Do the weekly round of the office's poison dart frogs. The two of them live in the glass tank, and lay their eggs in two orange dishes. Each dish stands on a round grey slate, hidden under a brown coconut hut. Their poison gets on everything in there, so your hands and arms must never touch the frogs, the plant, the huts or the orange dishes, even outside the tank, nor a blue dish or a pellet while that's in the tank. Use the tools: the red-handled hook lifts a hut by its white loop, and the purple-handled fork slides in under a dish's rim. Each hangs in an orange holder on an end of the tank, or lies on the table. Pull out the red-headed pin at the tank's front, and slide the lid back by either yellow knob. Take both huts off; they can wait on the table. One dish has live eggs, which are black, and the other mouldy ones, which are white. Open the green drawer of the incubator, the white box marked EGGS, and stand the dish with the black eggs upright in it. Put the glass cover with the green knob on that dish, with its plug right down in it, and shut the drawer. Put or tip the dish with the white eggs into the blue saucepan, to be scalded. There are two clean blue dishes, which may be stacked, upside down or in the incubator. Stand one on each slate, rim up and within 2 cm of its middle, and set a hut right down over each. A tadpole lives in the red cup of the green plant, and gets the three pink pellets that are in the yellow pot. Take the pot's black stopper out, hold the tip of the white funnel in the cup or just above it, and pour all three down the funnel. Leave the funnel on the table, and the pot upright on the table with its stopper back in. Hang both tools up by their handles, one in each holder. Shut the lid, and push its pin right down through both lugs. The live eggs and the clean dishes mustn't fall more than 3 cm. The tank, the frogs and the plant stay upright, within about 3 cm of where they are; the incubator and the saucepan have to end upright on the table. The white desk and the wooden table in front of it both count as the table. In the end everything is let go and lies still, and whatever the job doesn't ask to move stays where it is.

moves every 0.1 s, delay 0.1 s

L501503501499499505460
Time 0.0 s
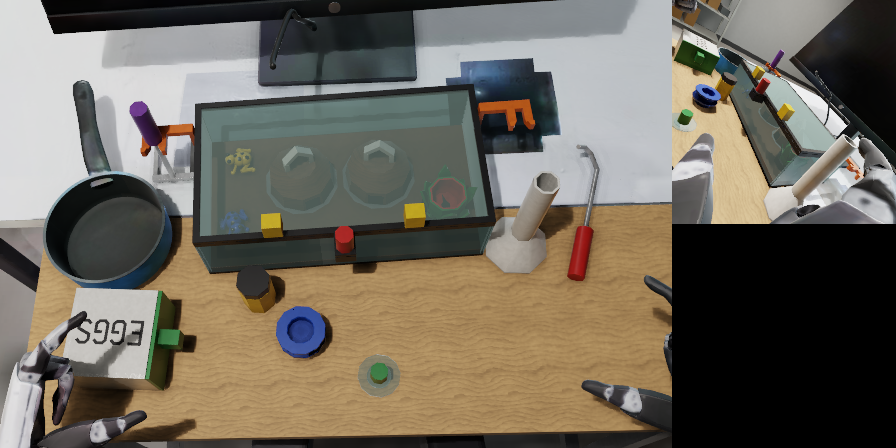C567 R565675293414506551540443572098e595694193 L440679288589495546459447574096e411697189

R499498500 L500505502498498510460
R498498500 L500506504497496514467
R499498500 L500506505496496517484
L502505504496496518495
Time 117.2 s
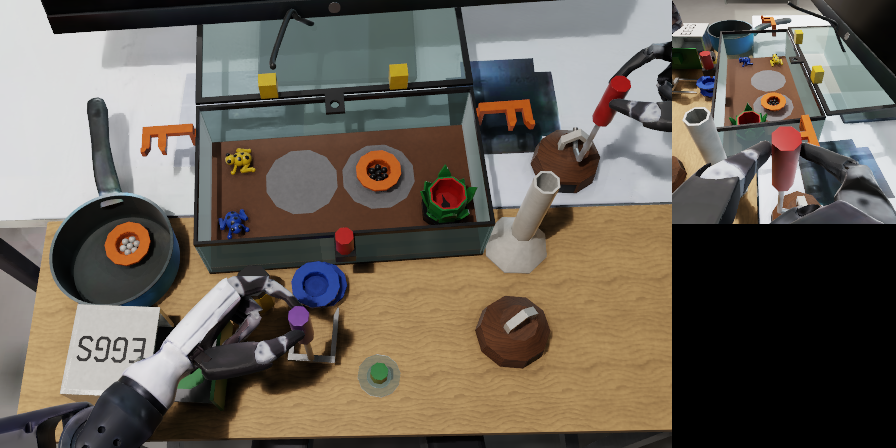C567 R571668357411543512511497599020e613638266 L487677298599514502498502600018e389661252

L500498505500500501490
L500497507
L501498505
L501499505e501490509
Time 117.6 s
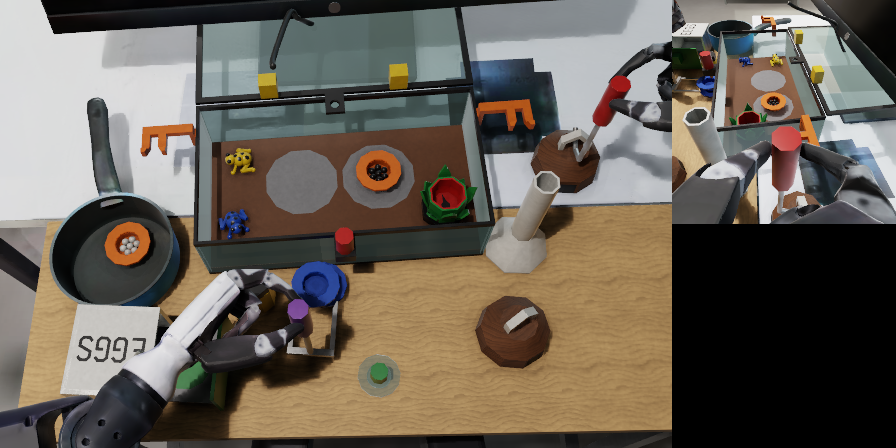C567 R571668357411543512511497599020e613638266 L487677300599514502498501600018e389660254

L501499506e502489510
L501499506
L500499507
L500500507
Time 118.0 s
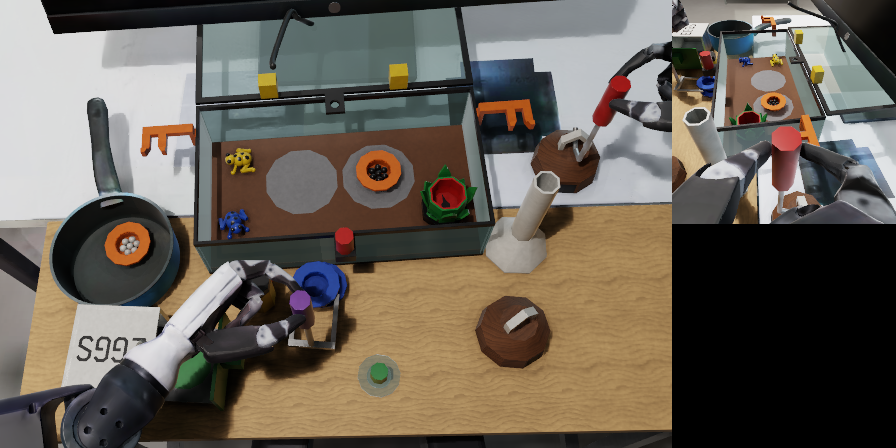C567 R571668357411543512511497599020e613638266 L487676302599514502498501600018e390657256

L501500506
L502500505
L502500506e503494507
L502500505e503493507
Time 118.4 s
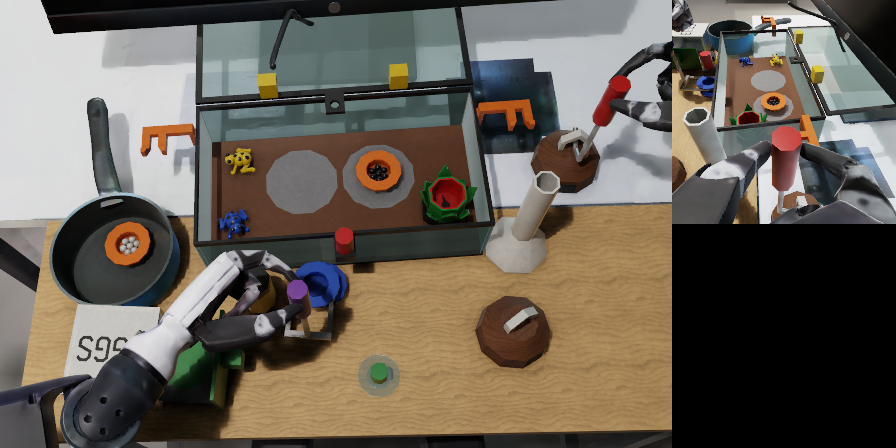C567 R571668357411543512511497599020e613638266 L487676305599515503497501600018e390656257

L502499506
L502500506
L502500505
L503500505
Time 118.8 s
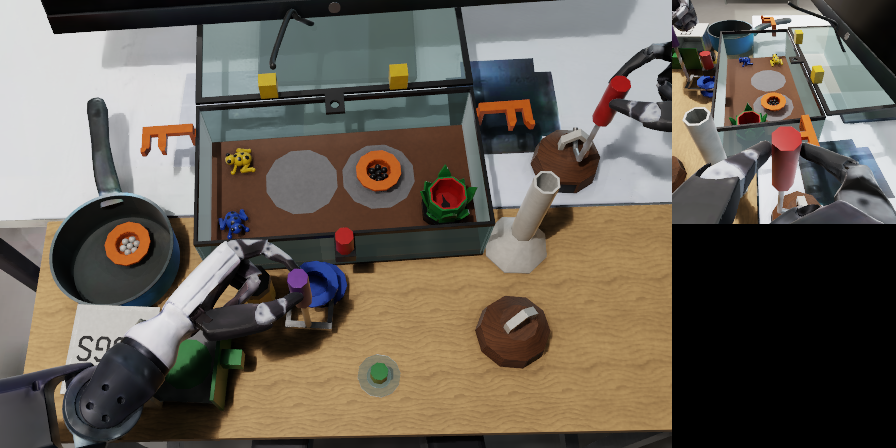C567 R571668357411543512511497599020e613638266 L487676308599515503497501600018e391655259

L503500506
L503500505
L502500505
L502499506
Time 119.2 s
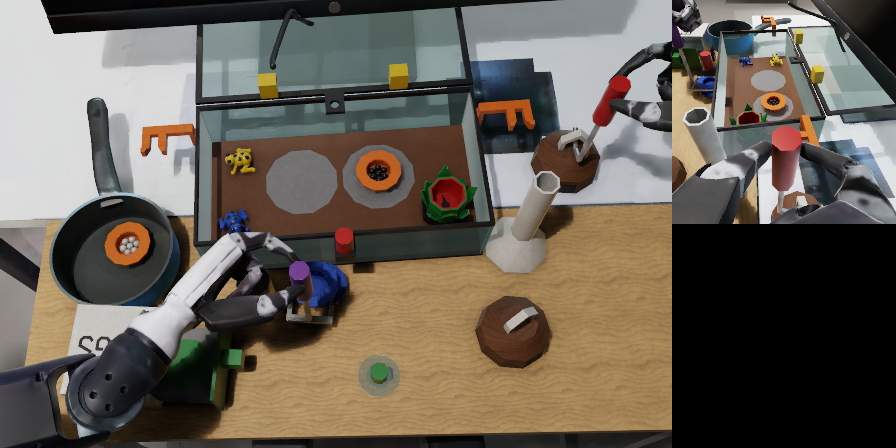C567 R571668357411543512511497599020e613638266 L487677310599515503497501600018e392655260

L502499506
L502498503
L502499500
L502499499
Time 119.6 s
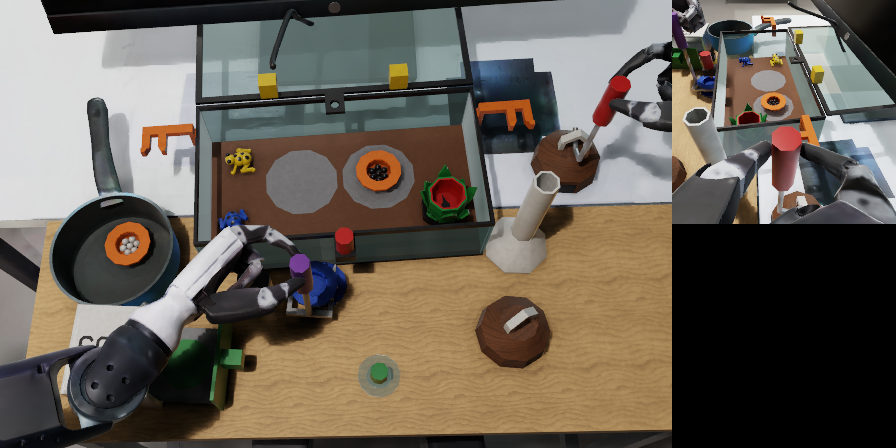C567 R571668357411543512511497599020e613638266 L487677312599515503497501600018e392654261

L502499499
L502499499
L502499499
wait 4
L499495500
L498491500500499501490
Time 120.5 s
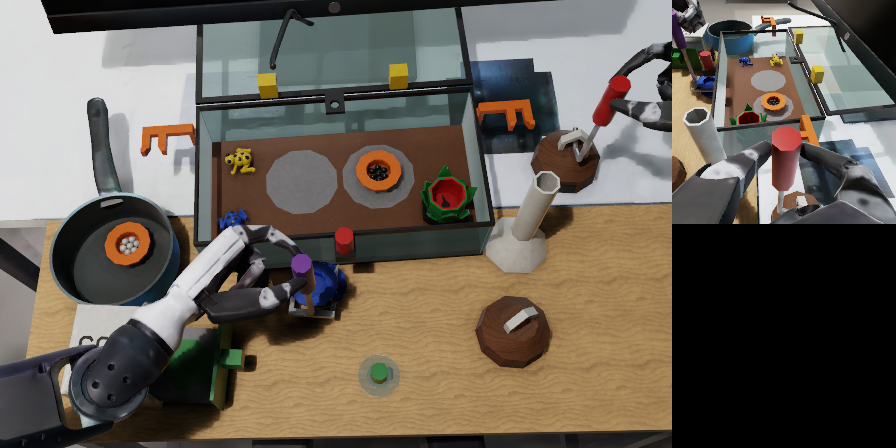C567 R571668357411543512511497599020e613638266 L487677312599515502498502600018e392654261

L498486495
L498484492
L497482488
L497482486
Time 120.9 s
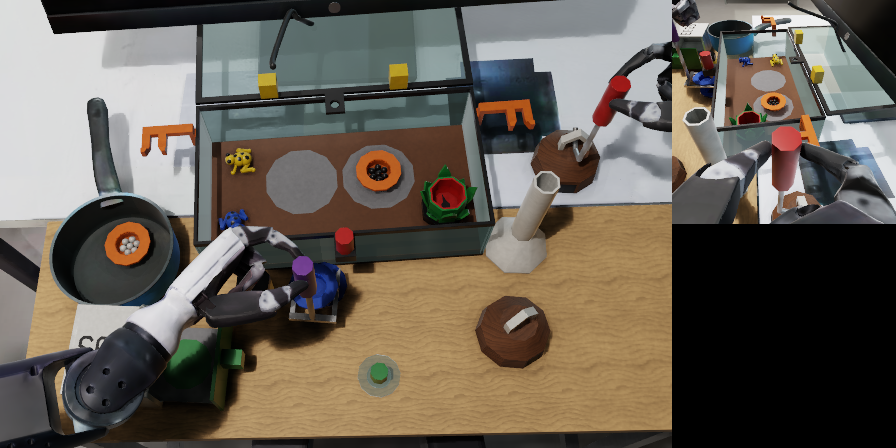C567 R571668357411543512511497599020e613638266 L488672309599515502498502600018e391652261

L497489491
L497495498
L497500501e499494501
L498500501
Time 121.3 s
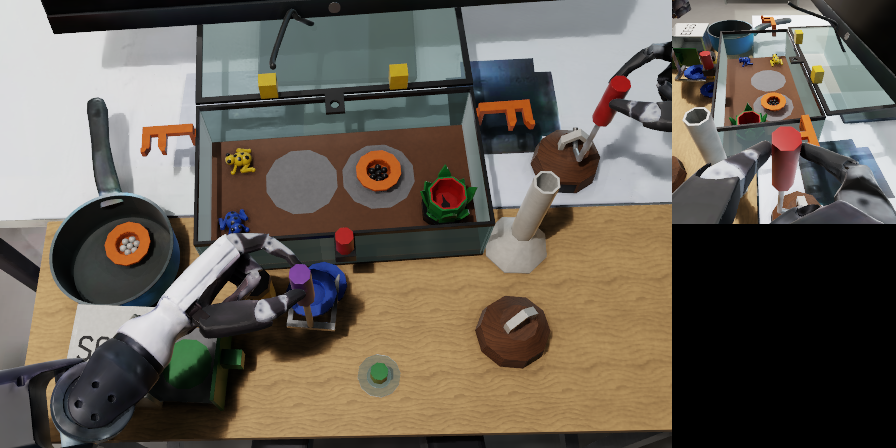C567 R571668357411543512511497599020e613638266 L488668306599515501498502600018e390650260

L498500501
L498500501
hold
hold
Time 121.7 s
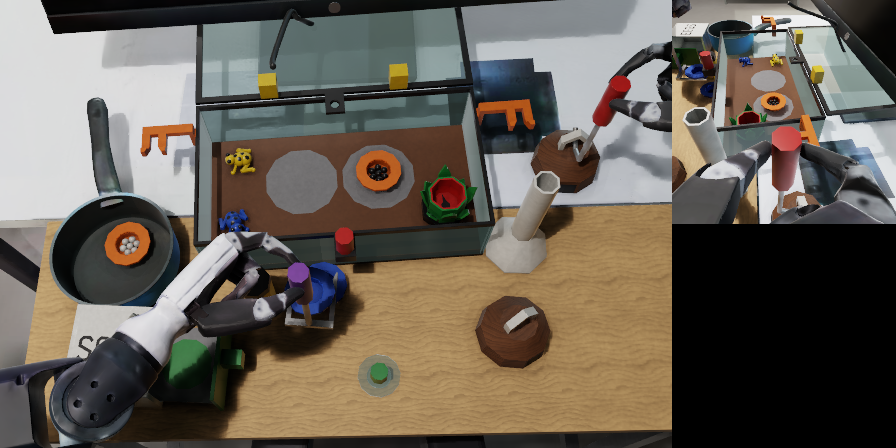C567 R571668357411543512511497599020e613638266 L487668306599515502498501600018e390649261

hold
hold
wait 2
L499484499500499500490
L497469497500497500490
